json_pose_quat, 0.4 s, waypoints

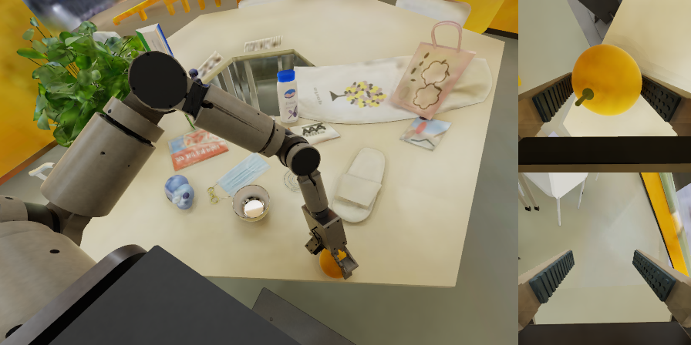R 465 -620 248, 62 -8 -78, 50 -73 47, 75. L 365 17 23, -20 -36 -91, 46 79 -41, 73. Base. Head 32 58. Camera 210 29 624, 42 40 -81, 50 -85 -17
{"right": {"position": [0.465, -0.620, 0.248], "rotation": [0.156, 0.883, 0.335, 0.289], "gripper": 0.075}, "left": {"position": [0.365, 0.017, 0.023], "rotation": [0.053, -0.254, -0.944, 0.205], "gripper": 0.073}, "base": [0.000, 0.000, 0.000], "head": [0.553, 1.020]}

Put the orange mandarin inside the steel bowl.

{"right": {"rotation": [0.155, 0.883, 0.335, 0.289]}, "left": {"position": [0.371, 0.066, 0.058], "rotation": [0.054, -0.254, -0.948, 0.185], "gripper": 0.050}, "base": [0.000, 0.000, -0.001]}
